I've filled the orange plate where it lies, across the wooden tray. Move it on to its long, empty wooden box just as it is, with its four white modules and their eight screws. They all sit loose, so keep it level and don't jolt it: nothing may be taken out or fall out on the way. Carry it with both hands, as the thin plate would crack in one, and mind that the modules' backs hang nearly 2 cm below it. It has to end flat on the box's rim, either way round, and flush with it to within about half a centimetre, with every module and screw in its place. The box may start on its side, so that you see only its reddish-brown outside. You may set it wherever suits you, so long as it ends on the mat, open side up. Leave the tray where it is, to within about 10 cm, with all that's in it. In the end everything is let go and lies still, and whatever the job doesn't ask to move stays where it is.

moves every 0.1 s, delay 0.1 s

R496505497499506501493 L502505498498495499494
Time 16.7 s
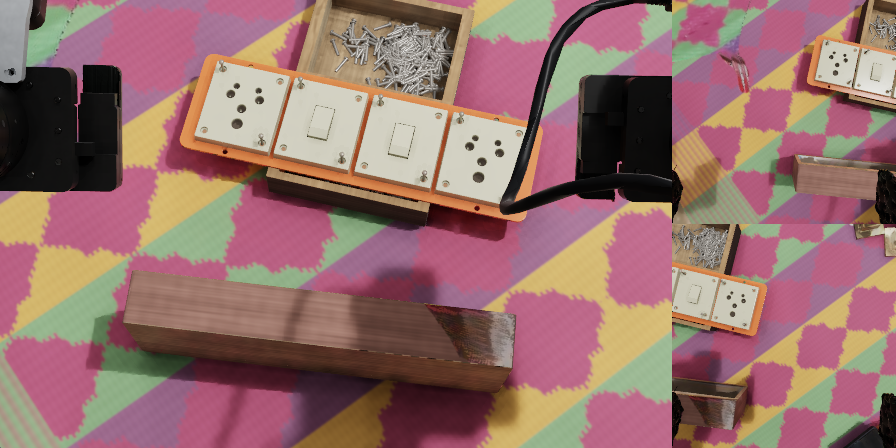C570 R550657323501589545600500498094 L453657326502588547600499497094

R492510495497512503493 L505511495497489497494
R488515492496519505500 L507517492495483496500
R487514489497524505500 L508518491495479496500
R488513487498528505500 L507515491497475496500
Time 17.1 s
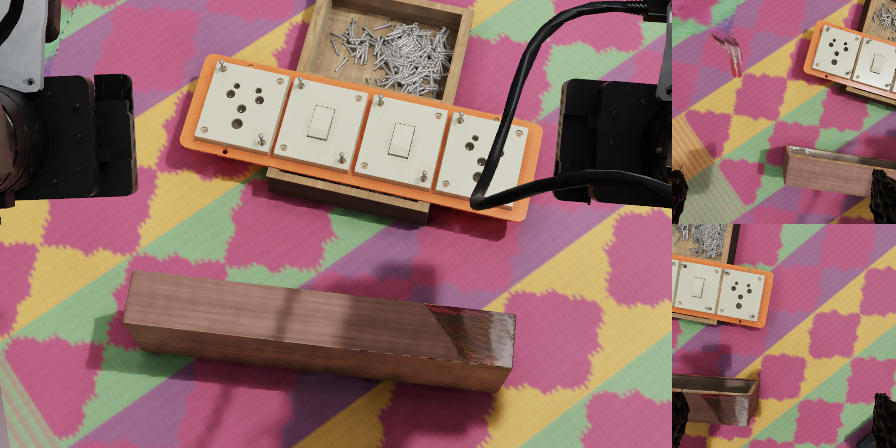C570 R547662322501592539599504489088 L455662324502591541600496504089

R489512487499531505500 L506514492498473496500
R490512487499532504500 L505514492498472496500
R491513488498533504500 L504514493498472496500
R491514488498533505500 L504515493497472496500
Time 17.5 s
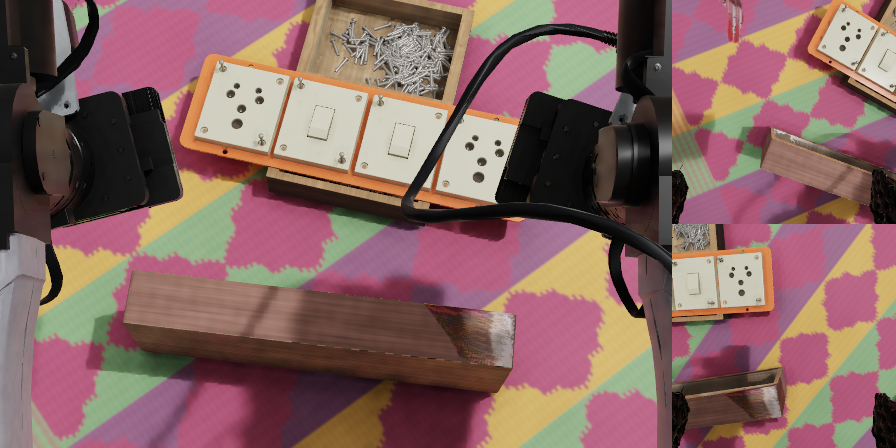C570 R541668318505594533594507466088 L459668320498594534596493526089

R492514487498533505500 L505516492497471496500
R491515486497533505500 L505516492497472496500
R490514486497532504500 L505517492497472497500
R490515485497532504500 L505517492497472497500
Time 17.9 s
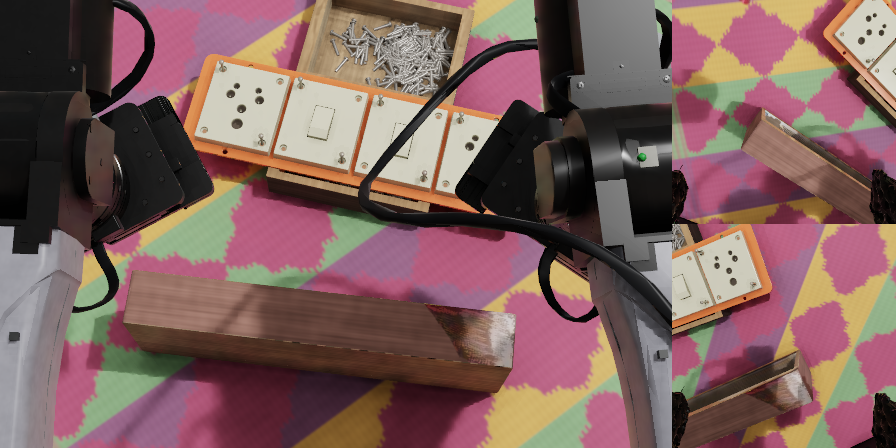C570 R535675315508596525578510438088 L462676317495597526585491551089

R491517484496532504500 L506518492497472497500
R491518484495533504500 L505519492496472497500
R491518485495532504500 L505520493496472497500
R491520486494532504500 L504521494495472497500
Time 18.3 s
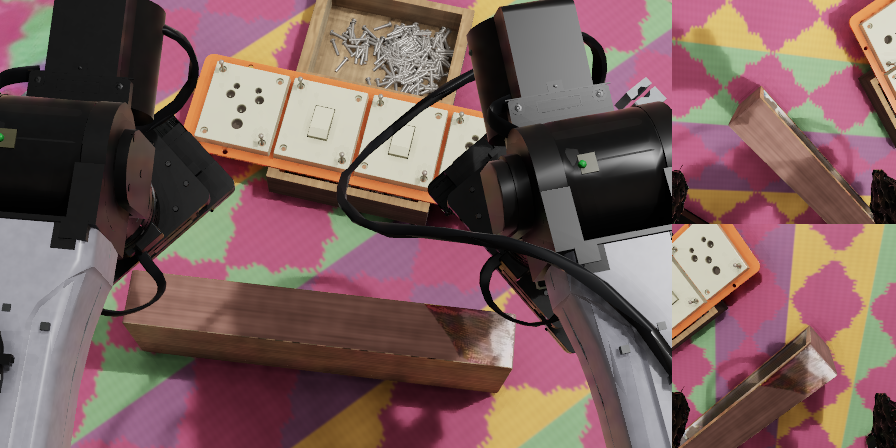C570 R530680311508598519558511419088 L466682314494598519570490571089

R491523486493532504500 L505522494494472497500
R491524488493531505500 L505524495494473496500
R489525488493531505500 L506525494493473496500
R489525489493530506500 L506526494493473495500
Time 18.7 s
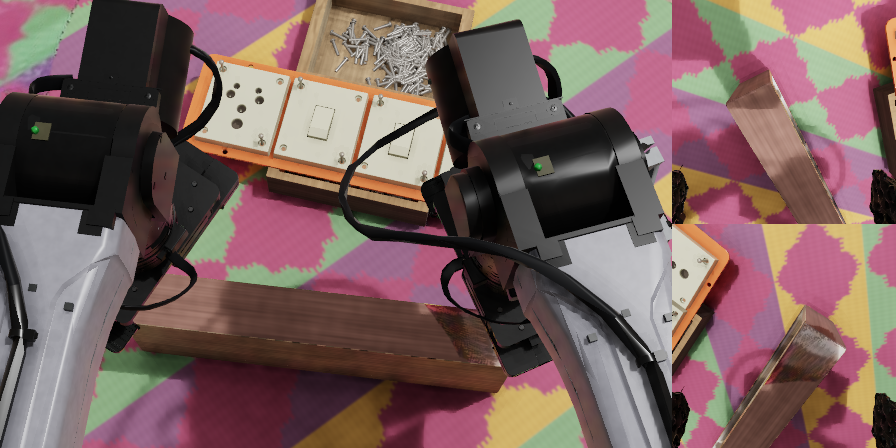C570 R528686309508599512536509407088 L467688313494599512552493585089

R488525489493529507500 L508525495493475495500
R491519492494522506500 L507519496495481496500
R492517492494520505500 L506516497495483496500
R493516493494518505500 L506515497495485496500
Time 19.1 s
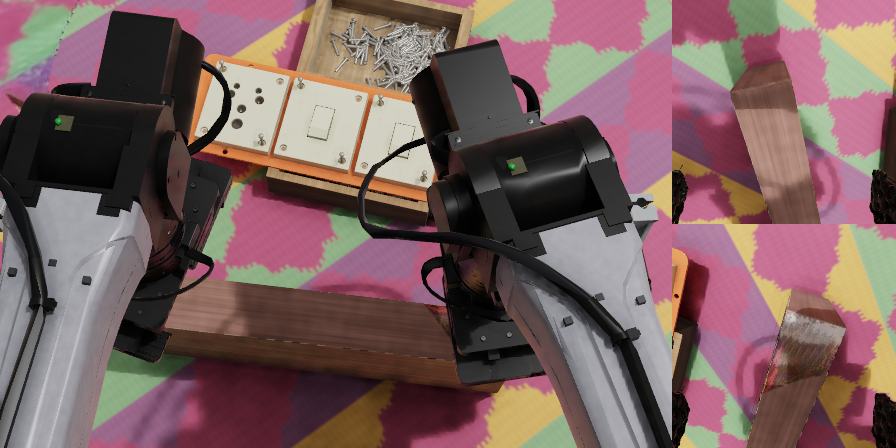C570 R525693308505600507510506401088 L468694312496600507531495595089

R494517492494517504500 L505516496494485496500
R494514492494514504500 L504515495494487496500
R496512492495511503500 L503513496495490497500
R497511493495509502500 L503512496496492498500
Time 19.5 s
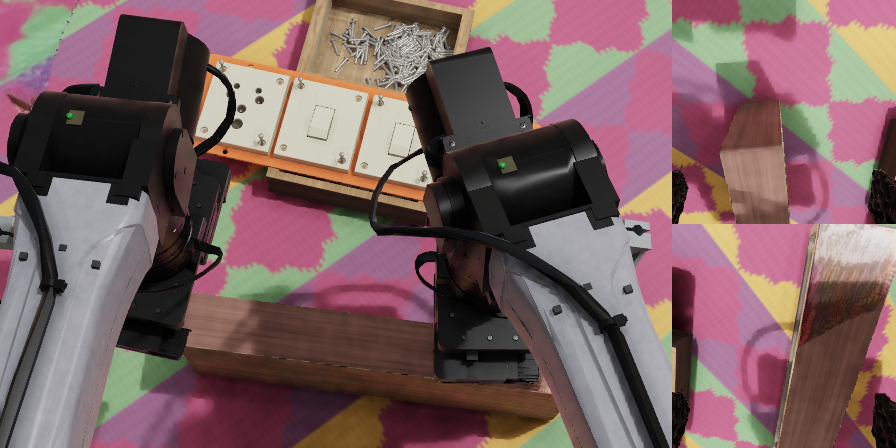C570 R524697308502600504496505400088 L470698312498600504521497598089

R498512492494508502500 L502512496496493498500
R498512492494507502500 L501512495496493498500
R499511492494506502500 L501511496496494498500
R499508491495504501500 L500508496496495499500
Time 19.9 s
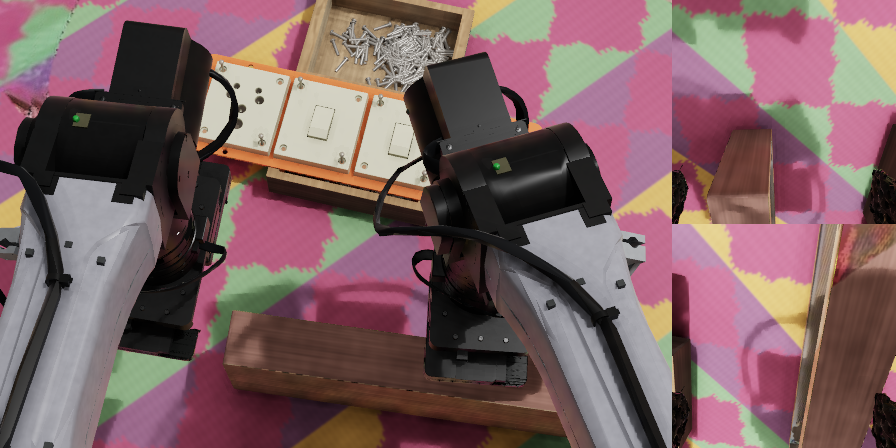C570 R524700308501600503492503400088 L470700312499600503517497599089

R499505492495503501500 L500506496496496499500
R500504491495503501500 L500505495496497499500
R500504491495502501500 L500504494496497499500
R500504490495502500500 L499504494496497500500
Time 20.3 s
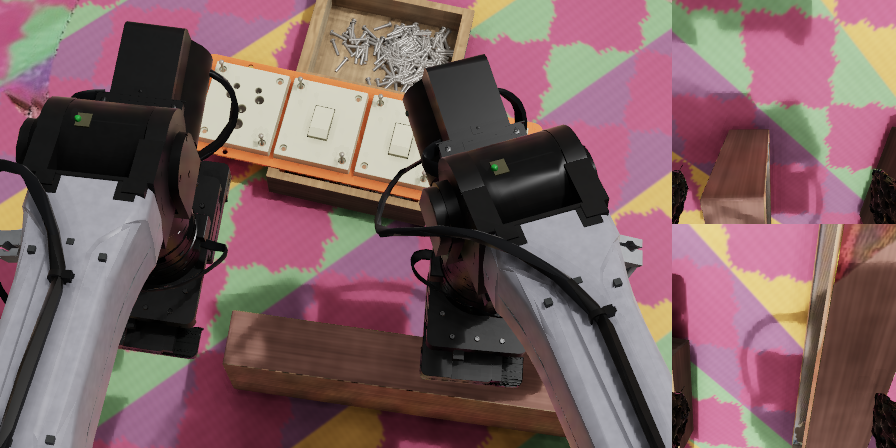C570 R523701308501600504490504401088 L470701313500600503515497599089

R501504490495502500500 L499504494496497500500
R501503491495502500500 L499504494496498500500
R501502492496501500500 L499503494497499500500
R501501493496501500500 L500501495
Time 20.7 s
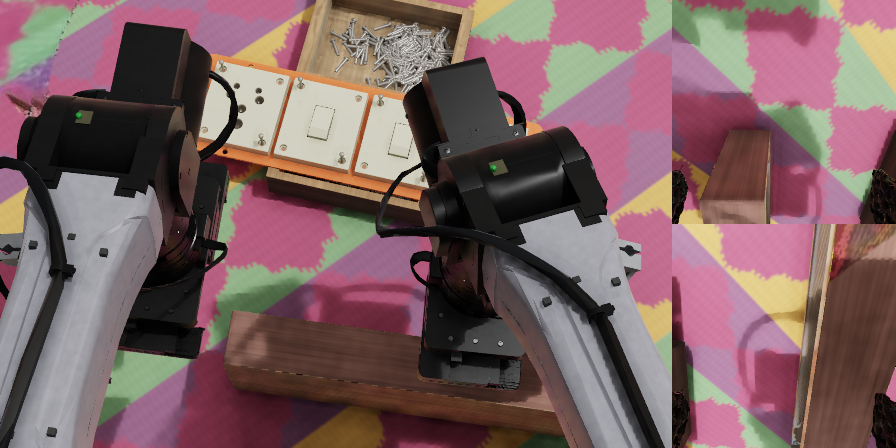C570 R523701307500600502489502401088 L470702312500600502513498599089

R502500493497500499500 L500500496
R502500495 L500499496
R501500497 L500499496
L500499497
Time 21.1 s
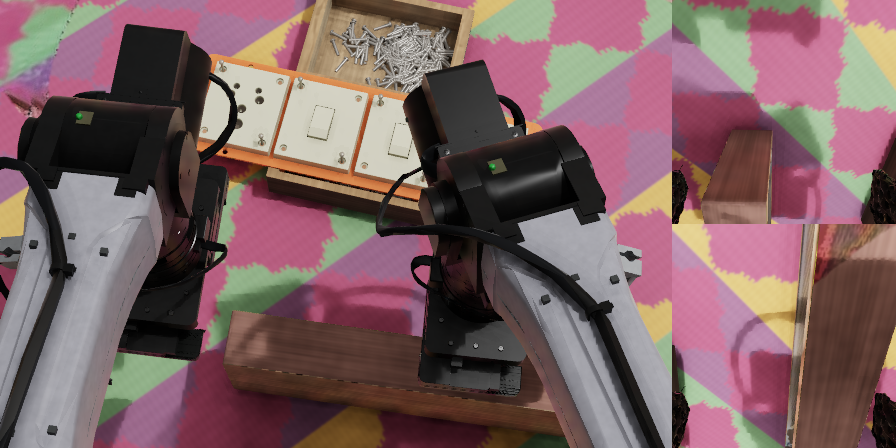C570 R523702306500600500489500401088 L470702312500600501513499599089

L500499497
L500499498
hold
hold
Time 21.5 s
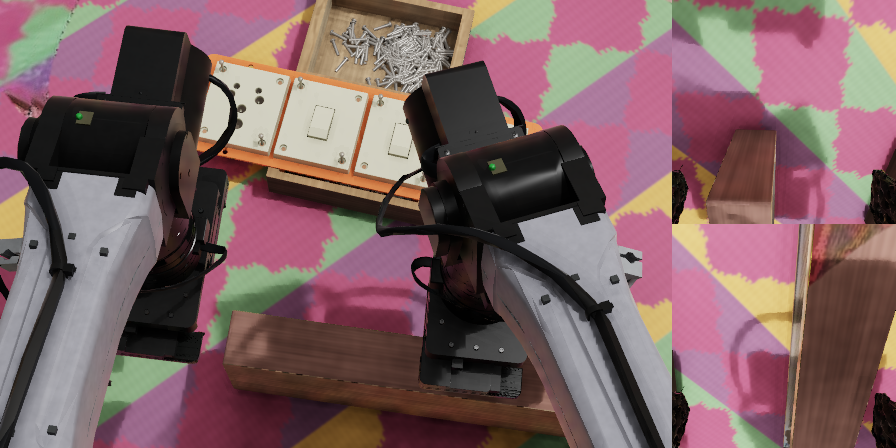C570 R523702306500600499489499401088 L470702311500600500513500599089

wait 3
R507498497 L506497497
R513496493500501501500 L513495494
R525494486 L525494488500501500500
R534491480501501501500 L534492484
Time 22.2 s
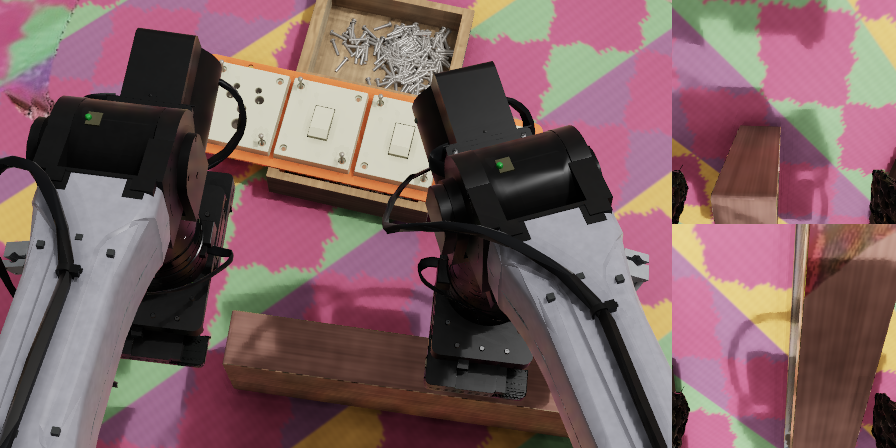C570 R525702305501600498486498401088 L472702310500600498514502599089

R526491483 L526492487
R525495482502497500500 L525495487502498499500
R525499483501495500500 L524498487502497499500
R525501484501496500500 L524500487
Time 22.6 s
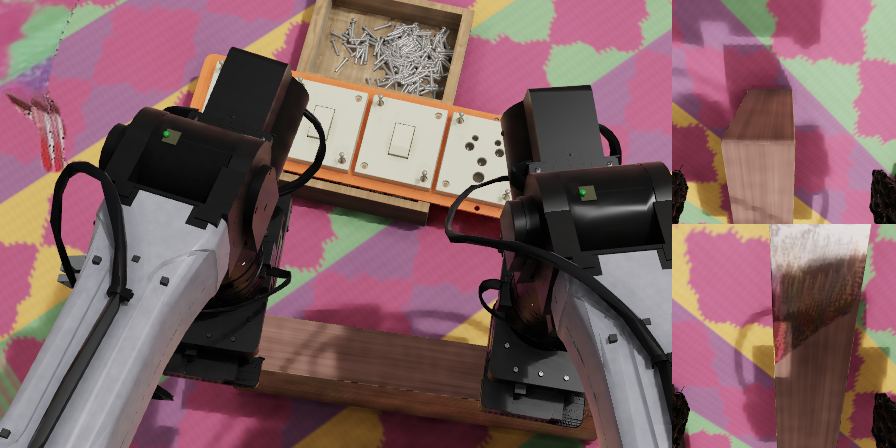C570 R535701300500600498482498402088 L482701306500600498517502599089

R517505489502495500500 L516508490502497499500
R509510494503494500500 L508513494502496499500
R506513497503495500500 L506515499503497499500
R505511504505497500500 L508512505505499498500
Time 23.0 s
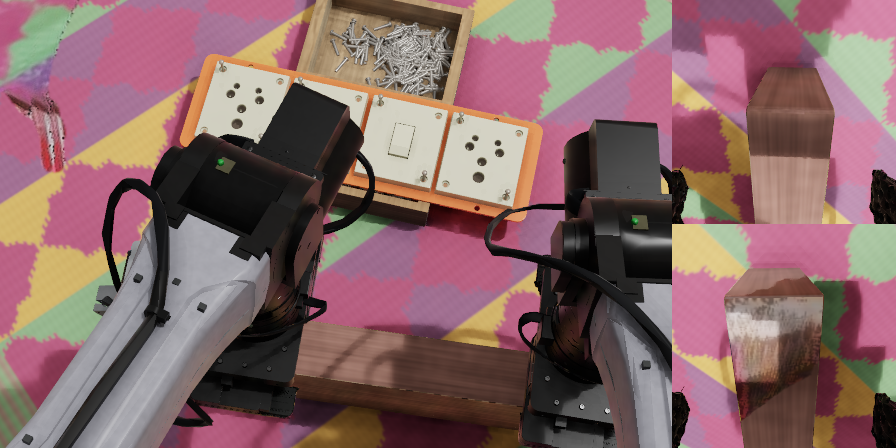C570 R540704294500600494483494402088 L486704301498600495516506599089

R505507509507497500500 L509510508506499497500
R505504510508498499500 L508508508506499497500
R504504510508498499500 L507508508506500497500
R503505510508498499500 L507508508506500498500
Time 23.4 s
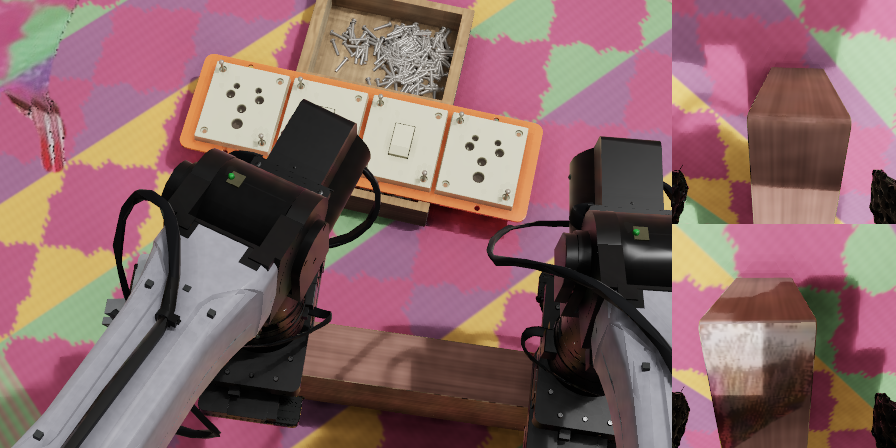C570 R541708293500600492484493402088 L487708300498600495515505599089

R503506510507498500500 L506509508505500498500
R503505511507498500500 L506508508505500498500
R503502511507499499500 L505506508505500498500
R502499511507499499500 L505504508505500498500
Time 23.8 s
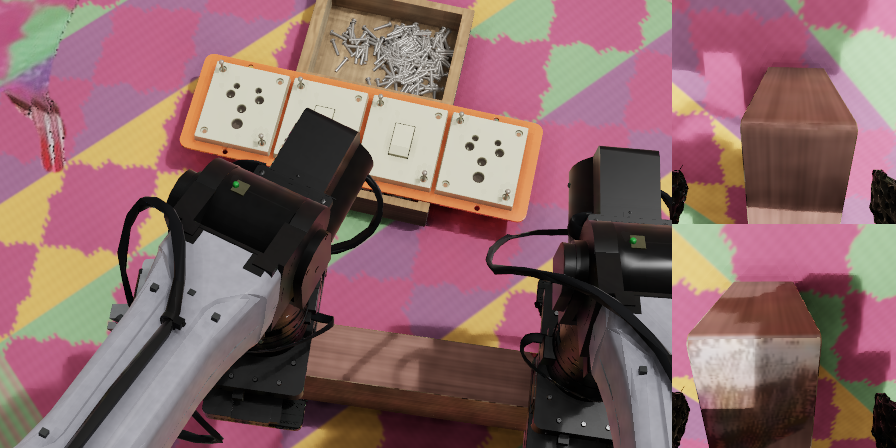C570 R541710293500600493485493401088 L487710300498600496515505599089

R502498510507499499500 L505502508504500498500
R502498509506498500500 L505502507504500498500
R502498509506498500500 L504502507504500498500
R502498508505499500500 L504502507504500498500
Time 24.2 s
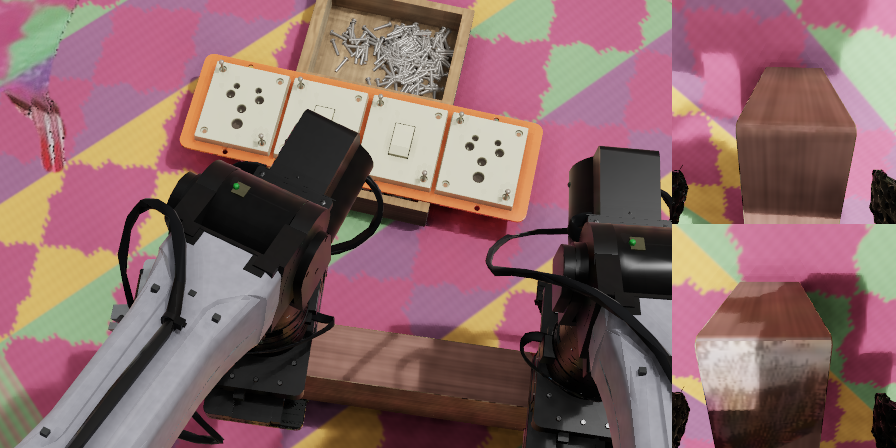C570 R541711294500600495485495401088 L487710301499600496514504599089

R501498505504499500500 L504501506503500499500
R501499503 L503500504
L502500502
hold
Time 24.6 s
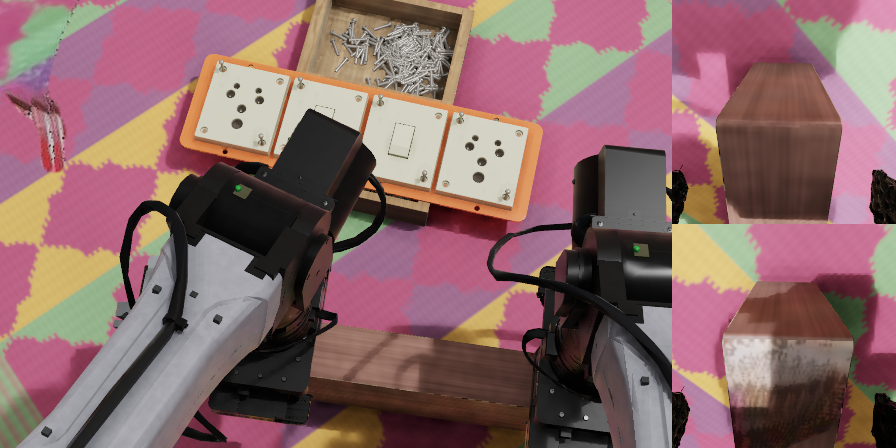C570 R542710296500600499486499401088 L488711302500600499514501599089

hold
hold
hold
R500500499500500500494 L499500500500500500494
R500500500500500500494 L499500500500500500494
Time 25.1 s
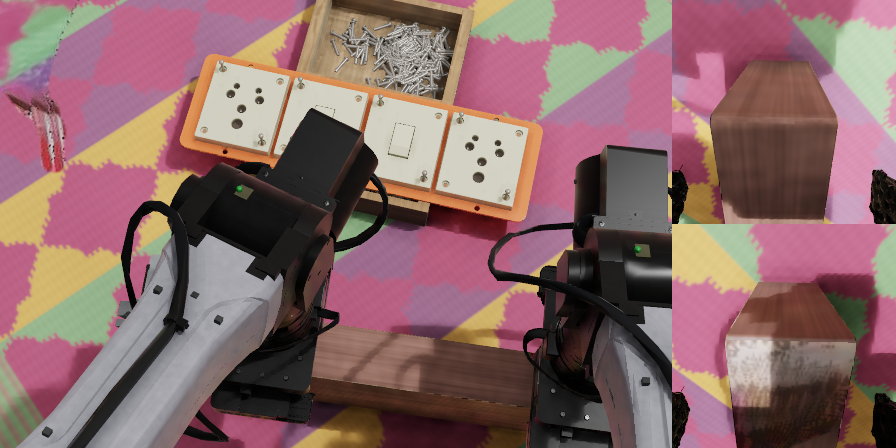C570 R542710296500600499486499401087 L489711303500600499514501599088

R500500500500500500488 L499500500500500500488
R500500500500500500488 L499500500500500500488
R500500500500500500488 L499500500500500500488
R500500500500500500488 L499500500500500500488
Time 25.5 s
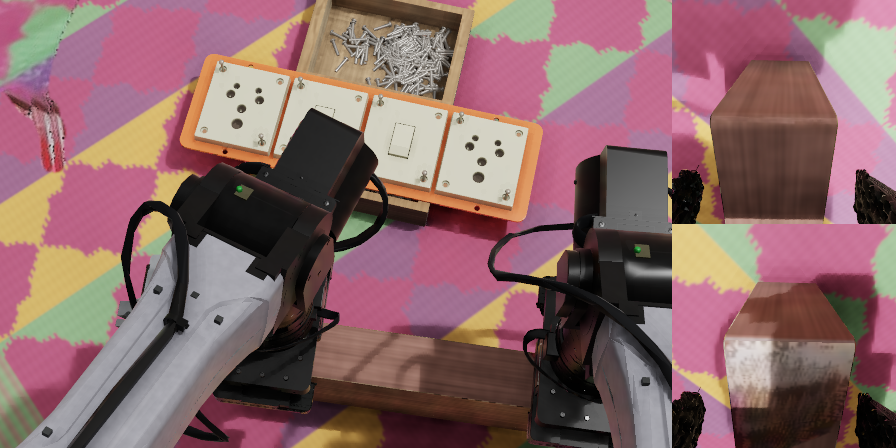C570 R542710296500600499486499401071 L489711302500600499514501599072

R500500500500500500488 L499500500500501500488
R500500500500500500488 L499500500500500500488
R500500500500500500488 L499499500500501500488
R500500500500500500488 L500499500501501500488
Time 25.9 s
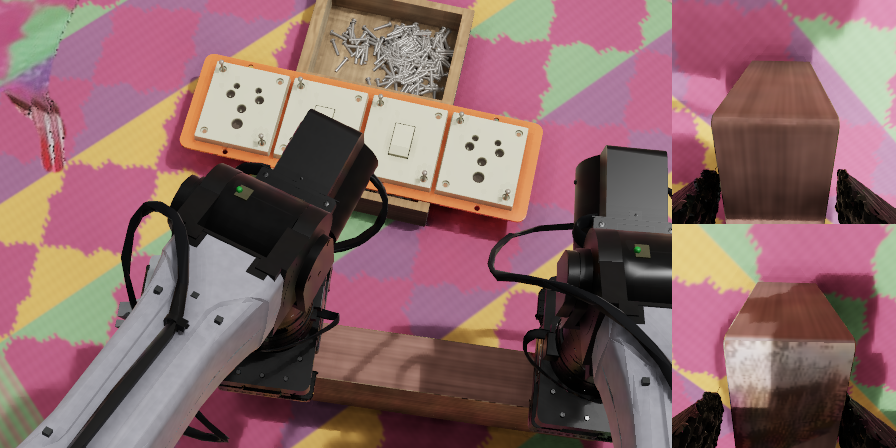C570 R542710296500600499486499401053 L489711302500600499514501599055

R500500500500500500488 L500499500501501500488
R500500500500500500488 L500499500500501500488
R500499501500500500488 L499499500500500500488
R500499502501500500494 L499499500500500500488
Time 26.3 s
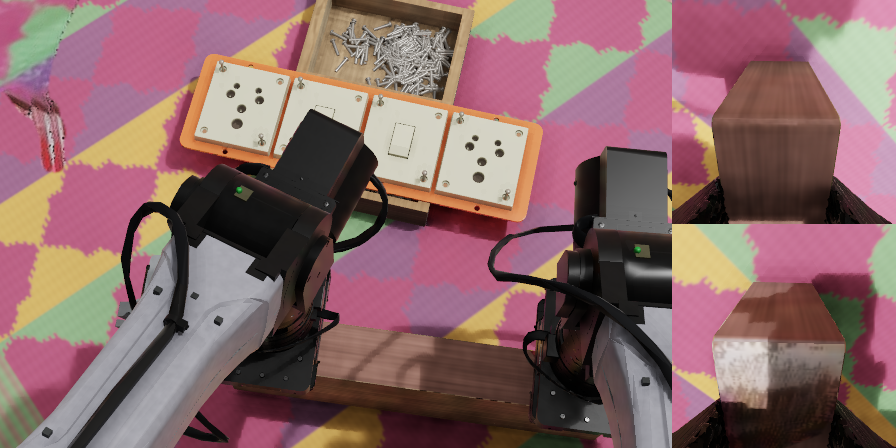C570 R542710295500600498486498401042 L489711303500600499514501599042

R500499502501500500494 L500499499500501500494
R500499501501500500494 L500499499500501500494
R500499501500500500504 L500499499500501500494
L499499500500500500504
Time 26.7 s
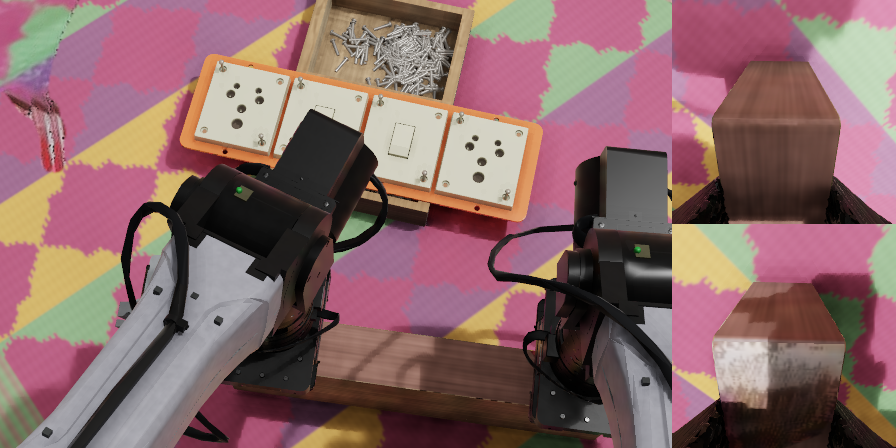C570 R542710295500600499486499401042 L489711303500600500514500599042

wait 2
R500496502503500499500 L500496500502501500500
R500493503505500499500 L500492501505501500500
R501486504510501498500 L500486502509500499500
R500480504513500497500 L500481503513500498500
R500478505515500496500 L500480504515500498500
R500477506516501496500 L500480505516500498500
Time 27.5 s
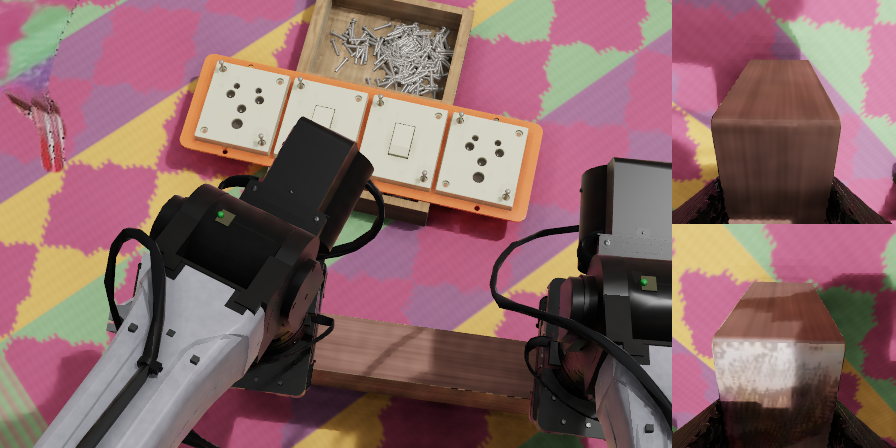C570 R541706296500600510486510401042 L488706303502599510515490598042

R499481509516502496500 L498484509516500498500
R499483512517502495500 L498487513517500498500
R498488515517502495500 L497492519518501497500
R497492521519503495500 L496495524519501497500
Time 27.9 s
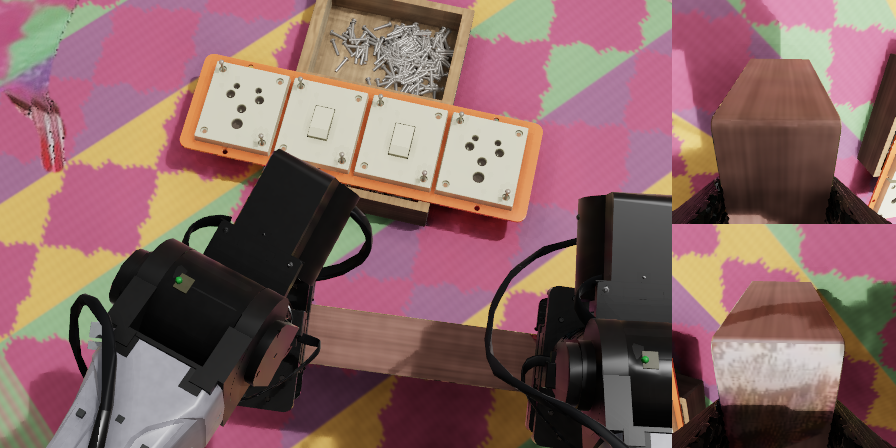C570 R540700297502597525487525404042 L487701304505597526514474596042

R496495526521504496500 L496497529520502497500
R495495530523504497500 L496497533521503497500
R496495532524505498500 L497496536521503497500
R497494533523504498500 L498496537521502496500
